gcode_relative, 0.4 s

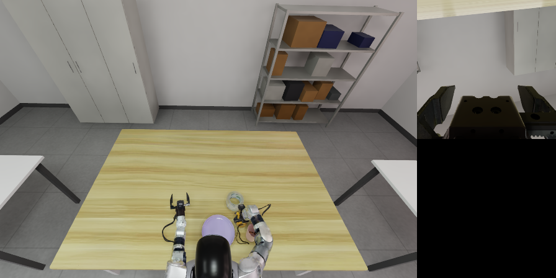R 314 -195 23, 15 6 -99, -19 98 3, 78. L 424 194 118, 98 17 9, -18 98 10, 84. Camera -99 28 1144, 71 -1 -71, 1 -100 2

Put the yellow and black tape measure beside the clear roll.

T1 G91 G1 X-2.1 Y-2.3 Z-1.2 A0.1 B0.1 C0.2 S84.2
